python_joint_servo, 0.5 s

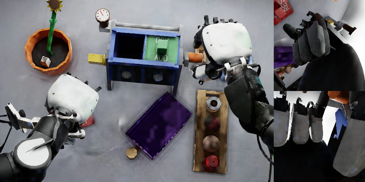R joints -33 -75 77 53 30 -95, 554 -78 82, 11 77 -63, -98 -1 -18, 37, tips 44 105 69, 46 42 75, 27 74 5, 40 74 -9, 51 73 -27. L joints 33 -52 40 84 38 -18, 373 182 74, -22 -34 -92, 96 -24 -14, 33, tips 35 -103 70, 35 -43 72, 12 -75 5, 24 -76 -10, 38 -78 -26. Camera 229 24 890, 27 3 -96, 11 -99 0
right.servo_j([-0.570, -1.314, 1.340, 0.918, 0.522, -1.654])
right.gripper.move(0.037)
right.move_thumb(0.044, 0.105, 0.069)
right.move_index(0.046, 0.042, 0.075)
right.move_middle(0.027, 0.074, 0.005)
right.move_ring(0.040, 0.074, -0.009)
right.move_little(0.051, 0.073, -0.027)
left.servo_j([0.584, -0.913, 0.706, 1.458, 0.671, -0.314])
left.gripper.move(0.033)
left.move_thumb(0.035, -0.103, 0.070)
left.move_index(0.035, -0.043, 0.072)
left.move_middle(0.012, -0.075, 0.005)
left.move_ring(0.024, -0.076, -0.010)
left.move_little(0.038, -0.078, -0.026)

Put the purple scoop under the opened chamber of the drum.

right.gripper.move(0.044)
right.move_thumb(0.044, 0.104, 0.069)
right.move_index(0.046, 0.043, 0.075)
left.servo_j([0.582, -0.872, 0.708, 1.477, 0.024, 0.308])
left.gripper.move(0.041)
left.move_thumb(0.035, -0.102, 0.070)
